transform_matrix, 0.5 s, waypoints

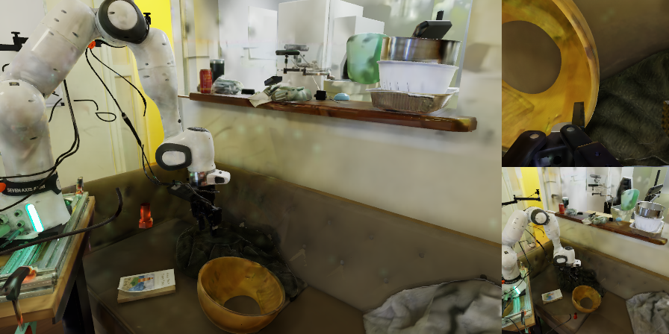R 464 11 240, 4 -8 -100, -45 89 -8, 60. Camera 312 -950 780, 29 91 -31, 95 -30 0
matrix: -0.894 -0.447 0.036 0.464 -0.448 0.891 -0.075 0.011 0.001 -0.084 -0.996 0.240; gripper: 0.060

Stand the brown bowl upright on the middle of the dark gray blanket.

matrix: -0.884 -0.464 0.053 0.486 -0.467 0.880 -0.089 -0.003 -0.005 -0.103 -0.995 0.132
